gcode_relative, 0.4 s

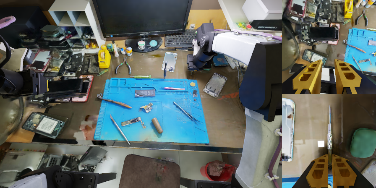R 521 -224 15, 31 -1 -95, -4 -100 0, 5. L 264 340 214, 41 7 -91, 17 -99 0, 25. Camera 61 -6 552, 49 6 -87, 6 -100 -4

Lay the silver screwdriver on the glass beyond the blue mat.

T1 G91 G1 X-0.9 Y-0.1 Z-4.6 A-0.1 B0.3 C0.1 S0.0
T2 G91 G1 X0.0 Y0.0 Z0.0 A0.0 B0.0 C0.0 S25.4
